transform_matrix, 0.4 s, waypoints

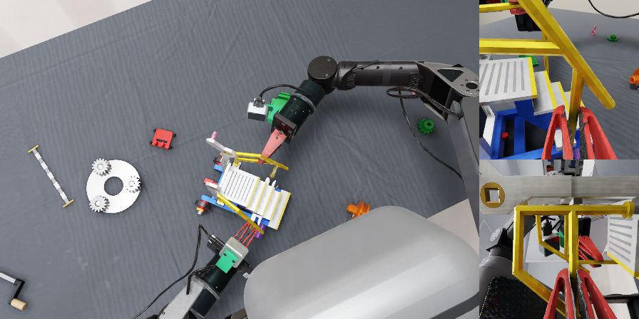R 355 -58 195, -47 88 0, 0 0 -100, 7. L 237 33 144, 42 -87 -26, -90 -44 0, 6. Camera 217 68 923, 21 -10 -97, -44 -90 0
right matrix: 0.884 -0.005 -0.467 0.355 0.467 -0.002 0.884 -0.058 -0.005 -1.000 0.001 0.195; gripper: 0.007
left matrix: 0.114 -0.899 0.424 0.237 -0.233 -0.438 -0.868 0.033 0.966 0.000 -0.259 0.144; gripper: 0.006

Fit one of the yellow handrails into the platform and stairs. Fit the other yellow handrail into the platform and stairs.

right matrix: 0.883 0.004 -0.469 0.355 0.469 -0.011 0.883 -0.057 -0.001 -1.000 -0.011 0.190; gripper: 0.000
left matrix: 0.113 -0.898 0.425 0.237 -0.231 -0.440 -0.868 0.033 0.966 -0.001 -0.257 0.138; gripper: 0.000
